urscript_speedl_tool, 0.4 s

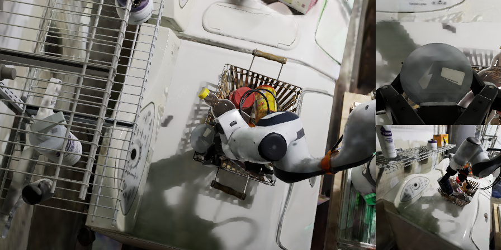R 53 1450 372, -43 86 28, 29 -17 94, 89. Camera 1602, 0 96 28, 100 0 0

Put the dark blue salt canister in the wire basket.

speedl(in_tool([0.003, -0.002, -0.194, 0.00, 0.00, 0.00]), a=5)
rq_move(0)
